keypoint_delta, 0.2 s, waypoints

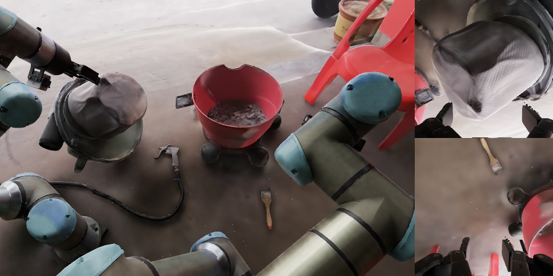R 301 552 394, 20 90 40, -84 -5 54, 44. L -371 548 621, 17 88 45, -94 0 35, 87. Camera 975, 0 81 59, 100 0 0

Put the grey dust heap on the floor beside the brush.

R493498516505502488503501500
